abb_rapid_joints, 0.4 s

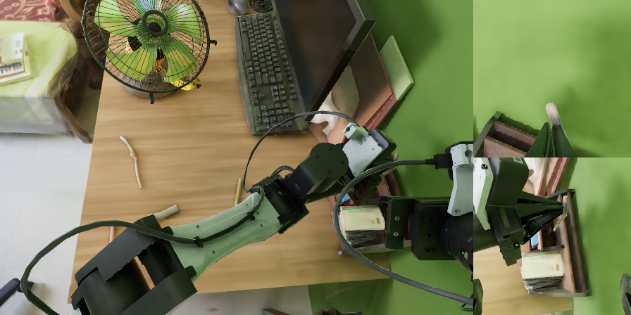R joints -44 55 77 -76 -19 -37, 189 -338 298, 62 -15 -77, -8 -99 13, 98. L joints -60 133 96 31 16 -15, 292 -370 198, 24 -97 -10, -92 -26 28, 3. Camera 95 -61 675, 43 -6 -90, -7 -100 3
T_ROB_R: MoveAbsJ [-44.2,55.3,76.9,-76.4,-19.1,-36.5], vmax, fine, tool0;
T_ROB_R: g_MoveTo 98.2;
T_ROB_L: MoveAbsJ [-60.2,132.6,96.0,31.0,15.9,-14.9], vmax, fine, tool0;
T_ROB_L: g_MoveTo 3.0;

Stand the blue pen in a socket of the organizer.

T_ROB_L: MoveAbsJ [-60.9,136.5,94.2,35.6,15.0,-15.1], vmax, fine, tool0;
T_ROB_L: g_MoveTo 0.0;
